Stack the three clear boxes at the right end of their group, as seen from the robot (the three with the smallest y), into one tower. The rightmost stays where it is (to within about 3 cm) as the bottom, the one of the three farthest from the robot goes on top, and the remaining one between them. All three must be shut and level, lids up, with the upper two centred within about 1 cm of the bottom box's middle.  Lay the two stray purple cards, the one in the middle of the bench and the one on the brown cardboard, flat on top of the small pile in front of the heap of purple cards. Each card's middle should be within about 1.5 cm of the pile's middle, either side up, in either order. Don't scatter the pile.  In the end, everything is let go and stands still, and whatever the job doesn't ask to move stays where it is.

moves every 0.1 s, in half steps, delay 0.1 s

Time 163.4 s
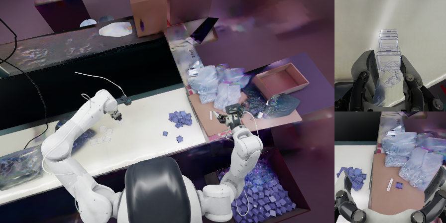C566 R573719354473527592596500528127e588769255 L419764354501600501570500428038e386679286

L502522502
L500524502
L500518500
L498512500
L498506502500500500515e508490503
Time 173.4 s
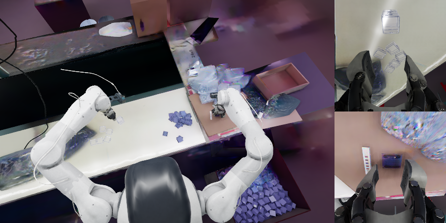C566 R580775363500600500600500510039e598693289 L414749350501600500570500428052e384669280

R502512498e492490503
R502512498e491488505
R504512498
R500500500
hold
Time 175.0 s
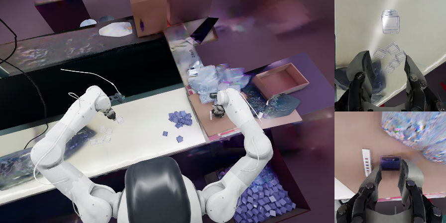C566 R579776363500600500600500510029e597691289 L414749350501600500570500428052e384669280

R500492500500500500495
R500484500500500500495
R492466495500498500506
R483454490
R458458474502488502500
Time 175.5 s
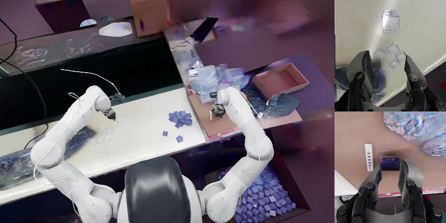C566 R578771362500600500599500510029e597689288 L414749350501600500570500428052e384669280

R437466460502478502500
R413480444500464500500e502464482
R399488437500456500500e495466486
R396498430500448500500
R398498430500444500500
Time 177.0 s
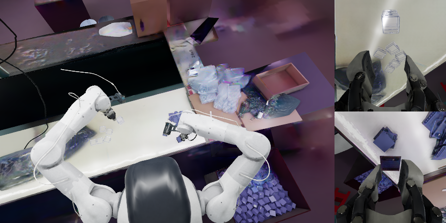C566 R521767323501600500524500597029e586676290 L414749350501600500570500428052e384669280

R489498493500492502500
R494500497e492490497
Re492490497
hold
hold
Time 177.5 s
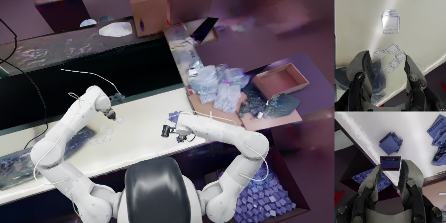C566 R520767322500600500521500598029e585675290 L414749350501600500570500428052e384669280

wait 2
R498510500
R496518500
R498536498
R496548496
R499546494
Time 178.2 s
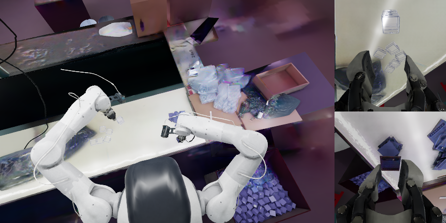C566 R519772323500600501521499598029e584676292 L414749350501600500570500428052e384669280

R501538494
R502524496
R502516496
R500508498500500498515
R500506498500500498515
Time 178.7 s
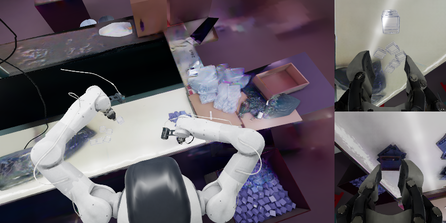C566 R519778322500600500521500598032e583679294 L414749350501600500570500428052e384669280

R500502500500500500511
hold
hold
hold
R502492500
R502482500
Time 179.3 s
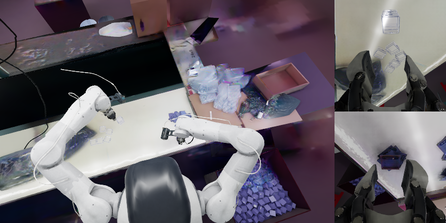C566 R519778322500600500521500598043e581678294 L414749350501600500570500428052e384669280

R483476507
R463472513
R433480526
R415490534
R411498534
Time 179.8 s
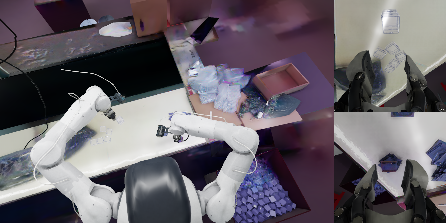C566 R507773326500600500521500598043e574678297 L414749350501600500570500428052e384669280

R417500533
R435508526
R448514521e452526520
R471516511
R484514505
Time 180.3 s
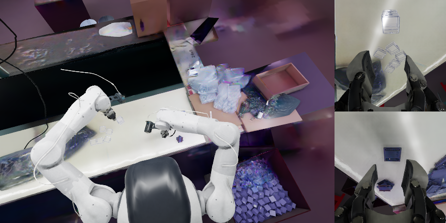C566 R493776332500600500521500598043e560681303 L414749350501600500570500428052e384669280

R494508501
R496502500
R500500502
hold
R500504500
R502508500
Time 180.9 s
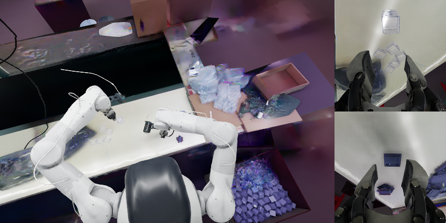C566 R492777332500600500521500598043e559683304 L414749350501600500570500428052e384669280

R504512500500502500500
R506514499
R506512499498502500500
R506512499498502498500
R502510500
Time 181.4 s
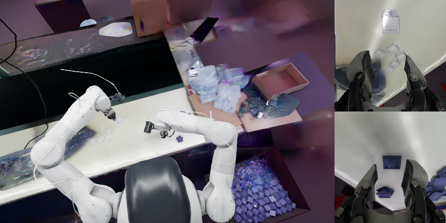C566 R493780332500600500522500598043e559684304 L414749350501600500570500428052e384669280

R502510500
R500510500
R500510500
R500510500
R500510502
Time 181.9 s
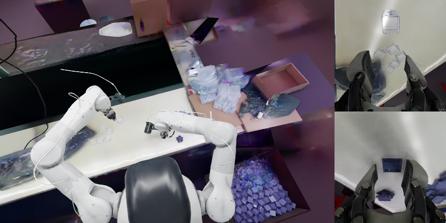C566 R493782332501600500522500598043e558685304 L414749350501600500570500428052e384669280

R500500500
R500500500
R500498498
hold
R500500498500500500495
R500500500500500500495
R500500498500500500491
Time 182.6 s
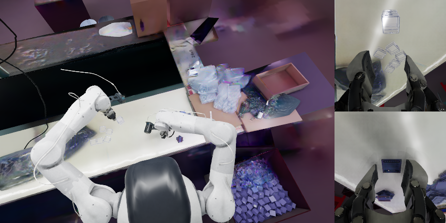C566 R493782332500600500522500597039e558685304 L414749350501600500570500428052e384669280

R500500498500500500491
R500500498500500500491
R500500500500500500491
R500500500500500500491
R500500500500500500491
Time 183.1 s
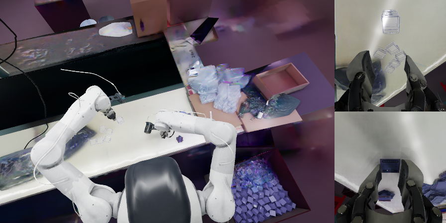C566 R493782332501600500522500597029e558685304 L414749350501600500570500428052e384669280

R500500500500500500495
R500492500500500500495
R500482500500500500495
R508464499500500500506
R516452495
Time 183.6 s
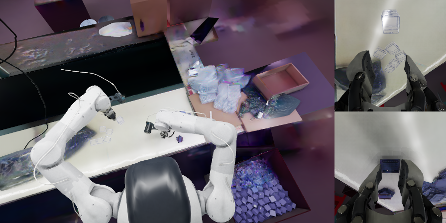C566 R494779331501600499523501597029e561683303 L414749350501600500570500428052e384669280

R543462486
R565478474
R577492469
R577498469
R564500476
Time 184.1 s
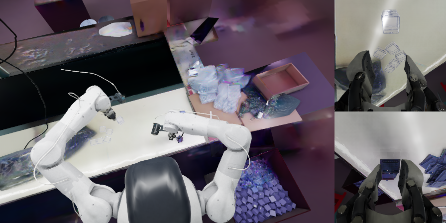C566 R509773326500600500522500597029e573679298 L414749350501600500570500428052e384669280

R552500479
R533498487
R521498492
R508498497
hold
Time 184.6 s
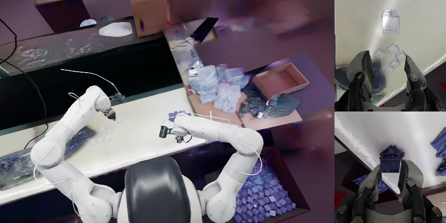C566 R517773322501600499523500597029e581678294 L414749350501600500570500428052e384669280

hold
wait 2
R502508502
R502514500
R500520498
R500522498
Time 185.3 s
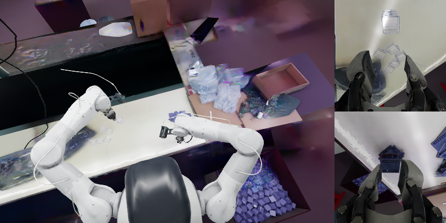C566 R517775323500600500522500597029e582678294 L414749350501600500570500428052e384669280

R500518498
R500512498
R498506500500500500515
R500504500500500500515
R500502500502500500511
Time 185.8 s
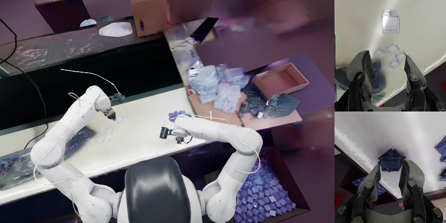C566 R517777322500600500522500597041e581679295 L414749350501600500570500428052e384669280

hold
hold
hold
hold
R500492502
R500484502
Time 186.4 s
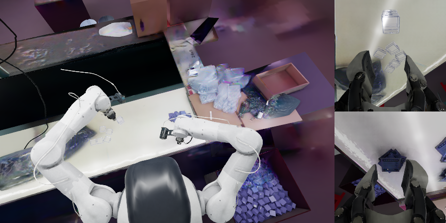C566 R517777322500600500523500597043e582679294 L414749350501600500570500428052e384669280

R502462502
R504444502
R519430510
R535424515
R541434518
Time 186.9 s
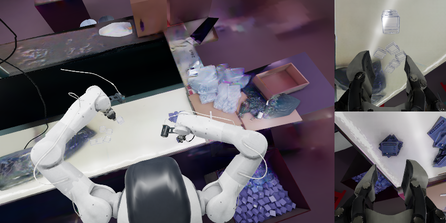C566 R521765323501600499522500597043e585675290 L414749350501600500570500428052e384669280

R539446518
R527466511
R517478508e500474480
R510490503e491476487
R508496505
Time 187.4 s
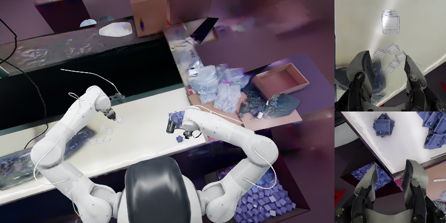C566 R527756325500600500523500597043e590672284 L414749350501600500570500428052e384669280

hold
hold
hold
hold
hold
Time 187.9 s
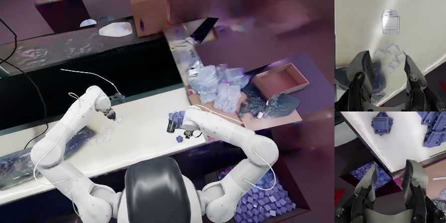C566 R528757325500600500523499597043e590670283 L414749350501600500570500428052e384669280

hold
hold
hold
hold
hold
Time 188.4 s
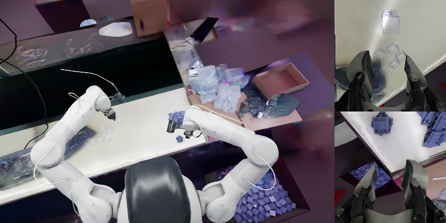C566 R528757325500600501523499597043e590670283 L414749350501600500570500428052e384669280

hold
hold
hold
hold
hold
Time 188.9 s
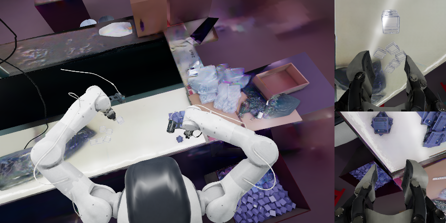C566 R528757325500600501523499597043e590670283 L414749350501600500570500428052e384669280

done
